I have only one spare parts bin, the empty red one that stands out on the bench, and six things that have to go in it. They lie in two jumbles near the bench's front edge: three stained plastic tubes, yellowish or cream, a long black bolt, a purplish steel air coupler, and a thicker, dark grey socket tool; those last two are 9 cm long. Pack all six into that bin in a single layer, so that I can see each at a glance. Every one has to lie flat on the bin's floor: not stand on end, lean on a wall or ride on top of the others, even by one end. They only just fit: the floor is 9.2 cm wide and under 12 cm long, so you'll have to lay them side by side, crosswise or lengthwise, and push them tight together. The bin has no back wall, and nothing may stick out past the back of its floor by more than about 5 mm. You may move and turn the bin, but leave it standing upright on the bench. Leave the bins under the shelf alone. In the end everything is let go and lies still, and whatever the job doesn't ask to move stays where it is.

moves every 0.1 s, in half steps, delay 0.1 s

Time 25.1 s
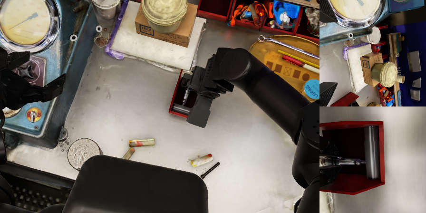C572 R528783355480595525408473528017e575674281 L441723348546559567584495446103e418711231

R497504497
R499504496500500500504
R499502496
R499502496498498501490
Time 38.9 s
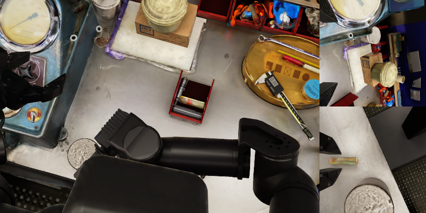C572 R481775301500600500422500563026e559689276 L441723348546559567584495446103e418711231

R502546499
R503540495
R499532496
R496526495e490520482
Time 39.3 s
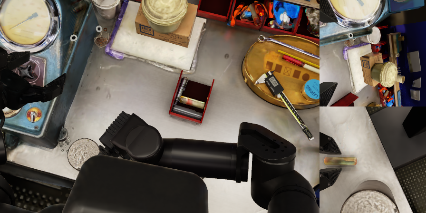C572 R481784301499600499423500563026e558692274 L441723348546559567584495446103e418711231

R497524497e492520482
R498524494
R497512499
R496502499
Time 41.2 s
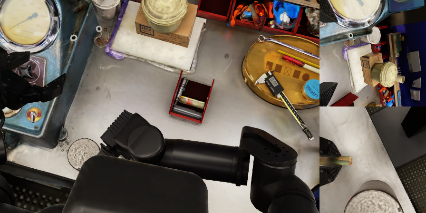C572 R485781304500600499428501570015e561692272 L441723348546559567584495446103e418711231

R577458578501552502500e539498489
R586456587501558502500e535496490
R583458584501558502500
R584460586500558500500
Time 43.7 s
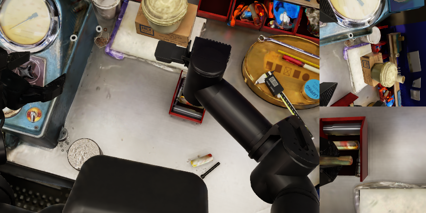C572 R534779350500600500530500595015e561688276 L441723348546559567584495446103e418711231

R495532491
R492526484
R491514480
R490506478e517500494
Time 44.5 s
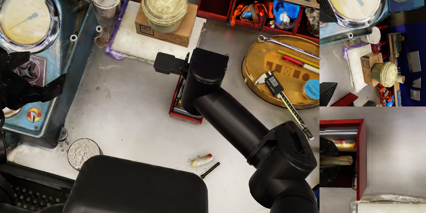C572 R532784346500600500530500595015e561690275 L441723348546559567584495446103e418711231

R499496503
hold
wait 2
R500500500500502500514
R500500500500502500507
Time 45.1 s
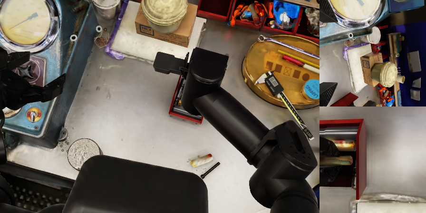C572 R532784346500600500531500595017e561690275 L441723348546559567584495446103e418711231

R498474501
R497450499
R501416491502492499500
R506394479502486499500
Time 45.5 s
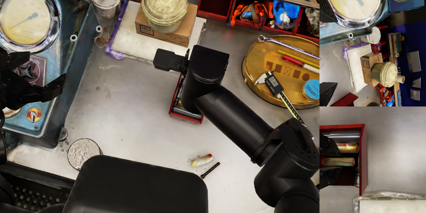C572 R532775344500600499529501596022e567688274 L441723348546559567584495446103e418711231

R511412452503470501500
R516440427503458501500
R523492391499446498500
R523522374500436500500
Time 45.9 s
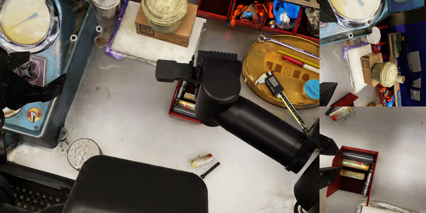C572 R534762331500600501501499600022e585683267 L441723348546559567584495446103e418711231

R525544361498434501500
R526550358497434499500
R523546368497438499500
R521542379497444499500
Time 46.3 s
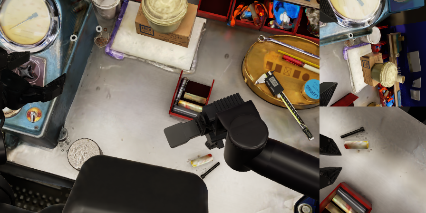C572 R539770305500600501455499589022e600680253 L441723348546559567584495446103e418711231

R516530415498462501500
R511522439496476501500
R506510473500488500500
R501504489
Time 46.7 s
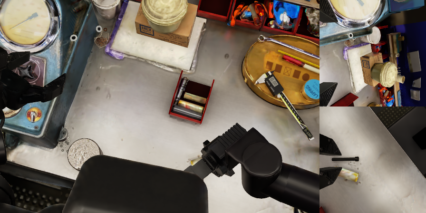C572 R542775292500600500438500578022e606677246 L441723348546559567584495446103e418711231

hold
hold
hold
R497522499500502500494
R497542497501502497494
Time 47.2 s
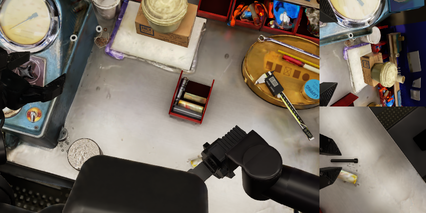C572 R541776292500600501438499578021e606678246 L441723348546559567584495446103e418711231

R500546494
R500540494
R502532499
R501528497
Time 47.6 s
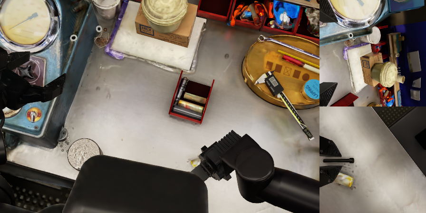C572 R541783292501600501438500579016e603681246 L441723348546559567584495446103e418711231

R501524497
R501524497
R500516500
R500506500
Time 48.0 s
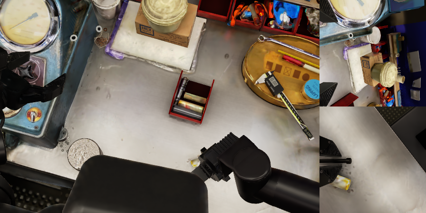C572 R541787292501600501438500579016e602682247 L441723348546559567584495446103e418711231

hold
hold
R500502500500498500484
R500502500500498500484
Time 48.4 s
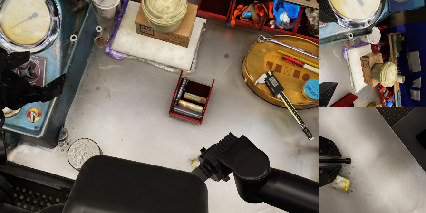C572 R541788292501600501438500578010e602683247 L441723348546559567584495446103e418711231

R501500502500500500490
R501500502500500500493
R501500502500500500493
R502500499500500500493
R501478502
R499456504500502500493
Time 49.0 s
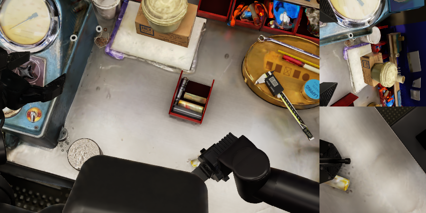C572 R541787291501600500438501578008e602682247 L441723348546559567584495446103e418711231

R493444536501516502493
R487446563501528502493
R480438597503540501493
R477434615503548501493
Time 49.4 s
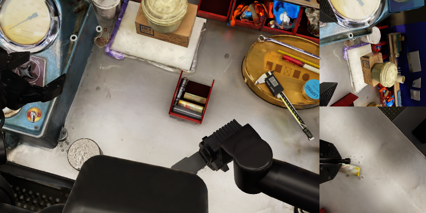C572 R540776301501600499454502589008e599682252 L441723348546559567584495446103e418711231

R476438630503552501493
R475448633503556501493
R474466637503558501493
R472480638501558502493
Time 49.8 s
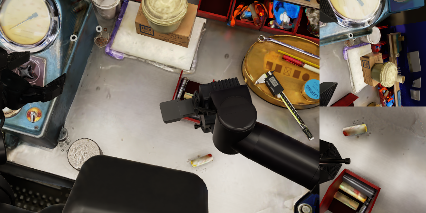C572 R536767328500600500492500600008e586683265 L441723348546559567584495446103e418711231

R476492624501554502493
R477498613501550502493
R485502581500536500493
R489500554500524500493
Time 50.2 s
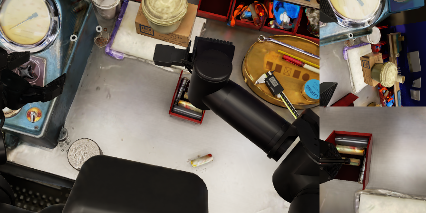C572 R532767349500600500525500597008e569684277 L441723348546559567584495446103e418711231

R496500527500512500493
R497498509
hold
hold
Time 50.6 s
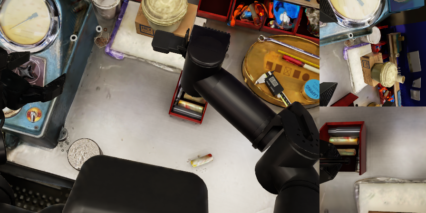C572 R531767352500600499530500595008e562683280 L441723348546559567584495446103e418711231

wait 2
R502522499
R504546499501504502493
R507568489
R507574489
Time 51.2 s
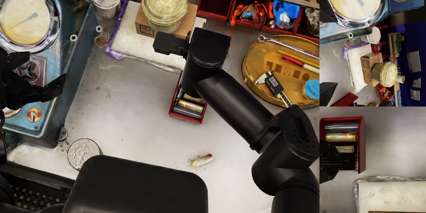C572 R532774353499600501532499595008e560684280 L441723348546559567584495446103e418711231

R504562488
R500548487
R494528481
R491514473
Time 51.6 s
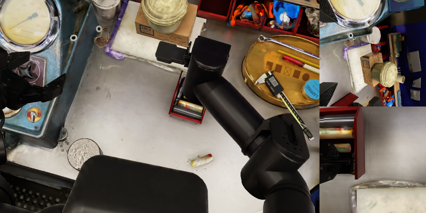C572 R533784351499600500532500595008e557687278 L441723348546559567584495446103e418711231

R494506481
R497504491
R498502494
R499502496
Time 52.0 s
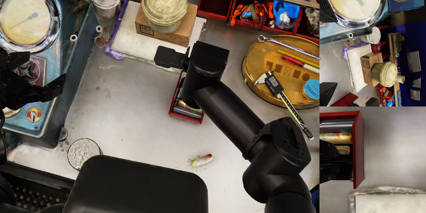C572 R532784349499600500532500595008e558688277 L441723348546559567584495446103e418711231

R499502496
R501504496
R501502496
Re504494505
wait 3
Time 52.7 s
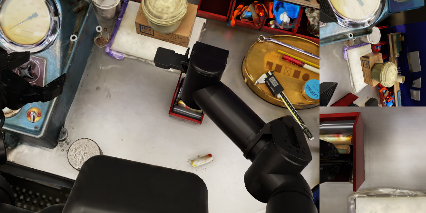C572 R532784349499600500532501595008e558688277 L441723348546559567584495446103e418711231

hold
hold
R498500501500500500514
R501500502502500499506
R500480500
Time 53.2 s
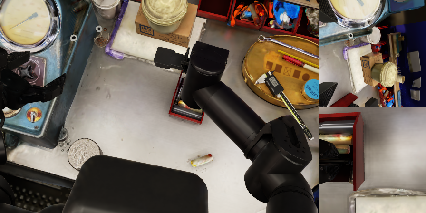C572 R532784349499600500532500595014e560688277 L441723348546559567584495446103e418711231

R499460496500498500500
R501436478500490500500
R506420460502482499500
R507418434502472499500
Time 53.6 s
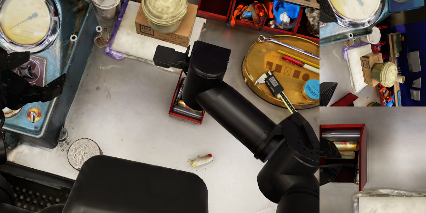C572 R532773344499600499526501596014e569686275 L441723348546559567584495446103e418711231

R506420418502466499500
R510454398502460499500
R511484389502458499500
R511524380497458499500e571492442
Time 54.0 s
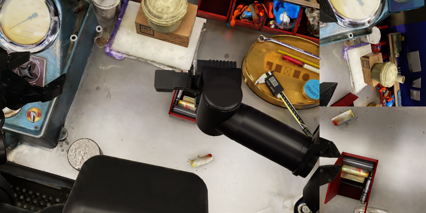C572 R534762326500600501500499600013e587682267 L441723348546559567584495446103e418711231

R508548379497456499500e556498441
R508554392497462499500
R507550403497468499500
R505534433498478501500
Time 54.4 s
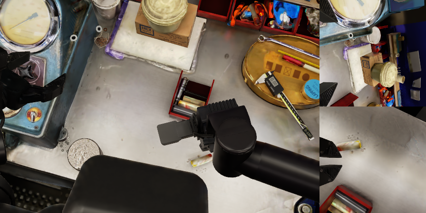C572 R535771305500600501473499596013e597682257 L441723348546559567584495446103e418711231

R502524451498486501500
R501512478500494500500
R499506490
hold
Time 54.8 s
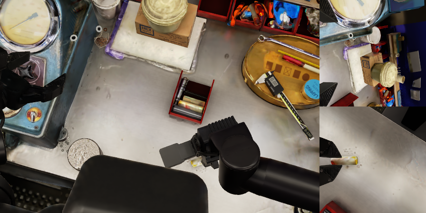C572 R536774299500600500468500595013e599682253 L441723348546559567584495446103e418711231

hold
R499522498501498502516
R499542498501498502516
R503546495497500499512
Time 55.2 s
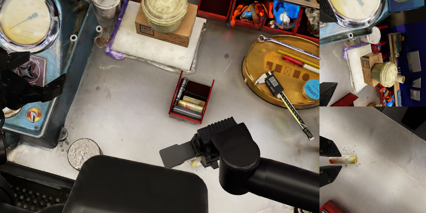C572 R536778300499600501467499594025e598683253 L441723348546559567584495446103e418711231

R501540496497500499505
R499532496
R501528496
R499526496
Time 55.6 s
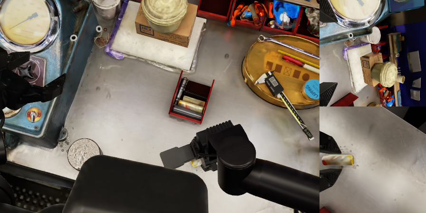C572 R536784299500600500467500594029e597685253 L441723348546559567584495446103e418711231

R501526497
R501516496
R499506496
hold
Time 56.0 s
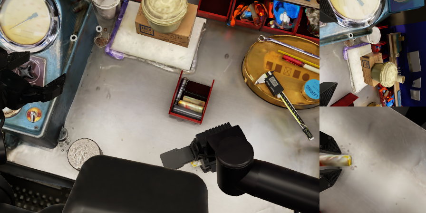C572 R536787299500600500467500594029e596686253 L441723348546559567584495446103e418711231

hold
hold
hold
R502502499500500500484
R502502499500500500484
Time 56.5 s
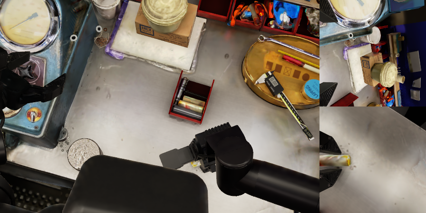C572 R536787299500600500467500594026e596686253 L441723348546559567584495446103e418711231

R502500499500500500488
R502500499500500500493
R500500500500500500493
R500500500500500500493
R500480500
R501458502
